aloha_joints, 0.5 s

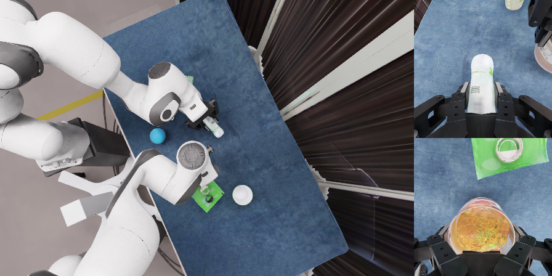R joints 6 10 22 -140 -6 148 68, 427 -17 111, -1 0 -100, -98 -18 1, 78. L joints 46 30 -60 -141 -38 177 63, 530 87 105, 28 -49 -83, -95 -28 -15, 33. Camera 453 -58 1165, 4 9 -99, 91 -41 0
[0.806, 0.518, -1.049, -2.454, -0.658, 3.088, 1.101, 0.39, 0.097, 0.166, 0.389, -2.439, -0.112, 2.581, 1.185, 0.91]

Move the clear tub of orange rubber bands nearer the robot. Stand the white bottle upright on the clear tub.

[0.806, 0.518, -1.049, -2.454, -0.658, 3.087, 1.102, 0.01, 0.133, 0.252, 0.356, -2.450, -0.196, 2.674, 1.263, 0.44]
